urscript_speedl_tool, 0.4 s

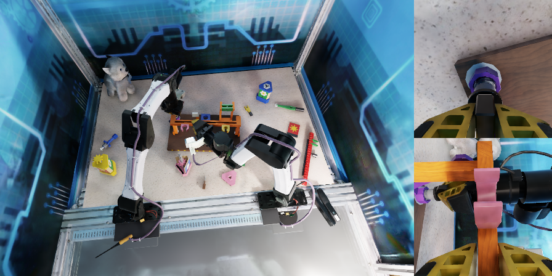R -74 835 511, -67 1 74, 0 -100 2, 14. L -178 912 617, 0 100 5, 95 1 -31, 12. Camera 982, -2 89 47, 100 2 0

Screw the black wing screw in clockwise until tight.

speedl(in_tool([0.000, 0.000, 0.000, 0.00, 0.00, 0.00]), a=5) # right
rq_move(255) # right
speedl(in_tool([0.008, 0.003, 0.003, -0.07, -0.02, 0.30]), a=5) # left
rq_move(230) # left
